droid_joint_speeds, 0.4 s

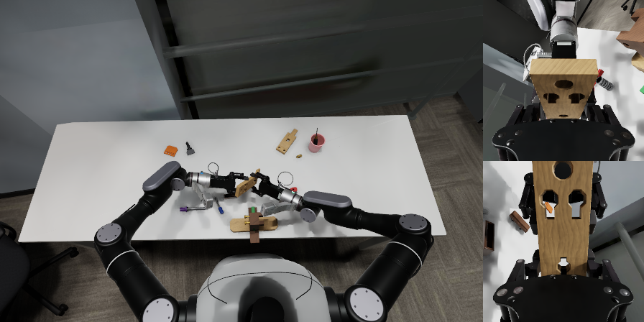R joints 71 50 -112 -102 10 -9 -23, 452 -11 141, 55 82 -16, 54 -20 82, 48. L joints -71 43 100 -72 -15 -59 -19, 432 23 163, -7 -98 -18, -54 19 -82, 48. Camera 59 29 1159, 43 0 -90, -5 -100 -2

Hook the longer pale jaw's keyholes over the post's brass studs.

[0.00, 0.01, 0.00, 0.00, 0.00, 0.00, 0.00, 0.93, -0.01, 0.01, 0.01, 0.00, -0.01, 0.00, 0.00, 0.12]
